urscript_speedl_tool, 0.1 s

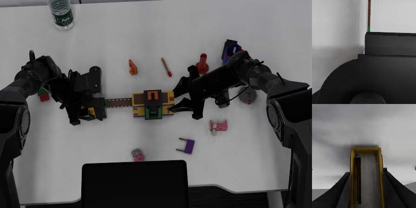R 50 1096 552, -70 71 -4, 5 -1 -100, 36. L -178 1126 549, 39 92 3, 7 0 -100, 49. Camera 1144, 0 89 45, 100 0 0

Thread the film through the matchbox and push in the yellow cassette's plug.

speedl(in_tool([0.000, 0.000, 0.000, 0.00, 0.00, 0.00]), a=5) # right
rq_move(194) # right
speedl(in_tool([0.043, 0.000, 0.017, 0.00, 0.00, 0.00]), a=5) # left
rq_move(160) # left
